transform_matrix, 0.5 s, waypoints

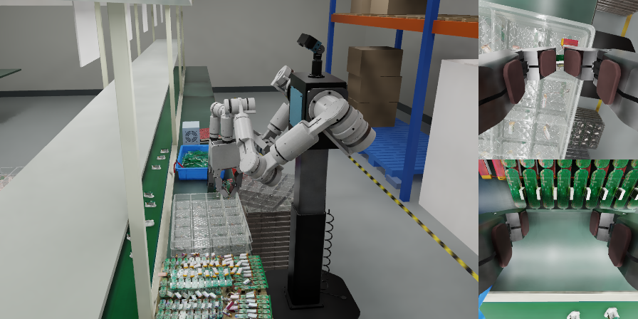R 458 -345 17, 9 0 -100, 4 100 1, 101. L 380 -38 116, -1 -17 -99, -98 -17 4, 15. Camera 518 1776 955, -10 -93 -34, -99 10 0
right matrix: -0.995 0.037 0.095 0.458 0.037 0.999 0.003 -0.345 -0.094 0.007 -0.996 0.017; gripper: 0.101
left matrix: 0.174 -0.985 -0.014 0.380 -0.972 -0.169 -0.165 -0.038 0.160 0.042 -0.986 0.116; gripper: 0.015

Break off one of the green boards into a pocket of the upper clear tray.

right matrix: -0.995 0.036 0.094 0.457 0.037 0.999 0.003 -0.345 -0.094 0.007 -0.996 0.017
left matrix: 0.176 -0.984 -0.016 0.379 -0.972 -0.171 -0.164 -0.037 0.159 0.045 -0.986 0.111; gripper: 0.025
